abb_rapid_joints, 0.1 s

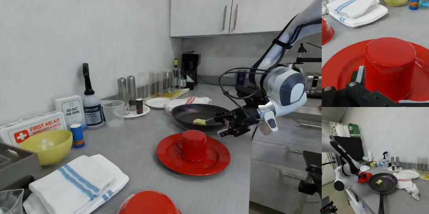R joints -39 13 25 -148 119 124 14, 537 40 97, 75 60 -29, 63 -78 1, 85. Camera 432 584 363, 47 -82 -32, -87 -49 -1
MoveAbsJ [-39.5,13.0,25.5,-147.9,119.3,123.6,14.5], vmax, fine, tool0;
g_MoveTo 84.6;

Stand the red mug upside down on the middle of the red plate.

MoveAbsJ [-40.0,6.9,25.4,-151.6,117.6,122.1,18.4], vmax, fine, tool0;
g_MoveTo 85.0;
